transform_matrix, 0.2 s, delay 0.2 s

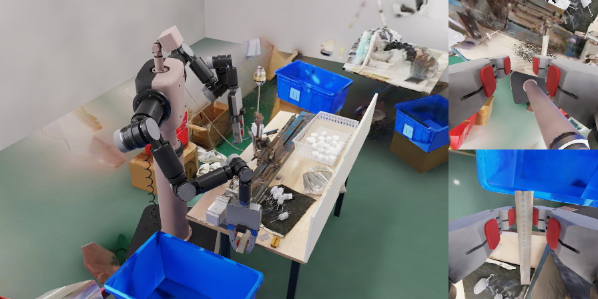R 415 -410 -17, 0 0 -100, -97 24 0, 41. L 358 144 209, 14 -15 -98, -15 -98 13, 55. Camera 457 -1623 1346, -8 82 -56, 99 10 0
right matrix: -0.241 -0.971 -0.005 0.415 -0.971 0.241 0.000 -0.410 0.001 0.005 -1.000 -0.017; gripper: 0.041
left matrix: 0.979 -0.146 0.143 0.358 -0.125 -0.981 -0.147 0.144 0.162 0.126 -0.979 0.209; gripper: 0.055

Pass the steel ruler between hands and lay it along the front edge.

right matrix: -0.241 -0.971 -0.005 0.415 -0.971 0.241 0.000 -0.409 0.001 0.005 -1.000 -0.017
left matrix: 0.979 -0.148 0.143 0.358 -0.127 -0.981 -0.146 0.144 0.162 0.125 -0.979 0.209; gripper: 0.053
